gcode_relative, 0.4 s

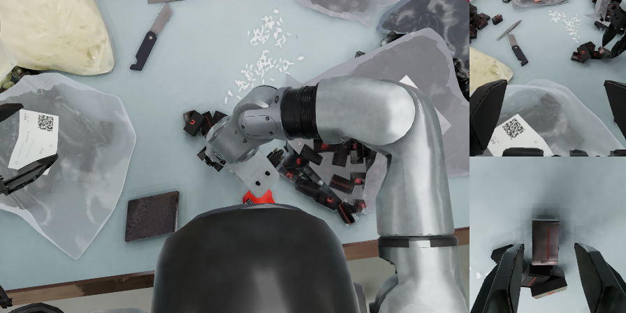R 234 29 30, 11 11 -99, -63 78 2, 40. L 250 276 160, 48 -78 -39, -85 -53 2, 82. Camera 109 18 698, 16 -1 -99, -9 -100 0

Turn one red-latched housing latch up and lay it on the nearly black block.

T1 G91 G1 X1.7 Y0.3 Z-4.9 A0.0 B0.0 C0.0 S40.2
